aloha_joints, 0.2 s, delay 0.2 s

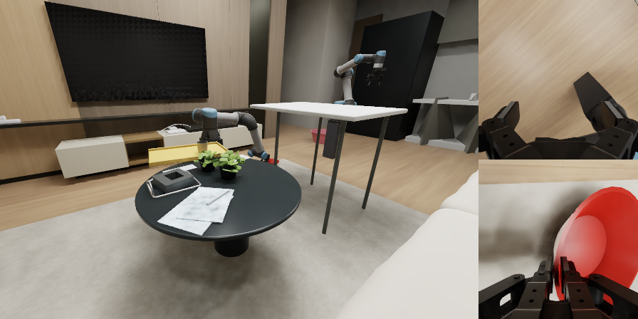R joints -84 8 58 -186 -95 -80, -190 -74 50, 4 51 -86, 9 86 51, 8. L joints -204 -113 97 -72 -90 17, 331 850 876, -3 1 -100, -65 -76 1, 85. Camera 1373 -1480 838, -79 51 -34, 55 84 0
[-3.552, -1.972, 1.695, -1.264, -1.577, 0.293, 1.00, -1.474, 0.139, 1.010, -3.249, -1.665, -1.399, 0.09]

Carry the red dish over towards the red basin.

[-3.552, -1.972, 1.695, -1.264, -1.577, 0.293, 1.00, -1.474, 0.122, 1.038, -3.260, -1.665, -1.398, 0.32]
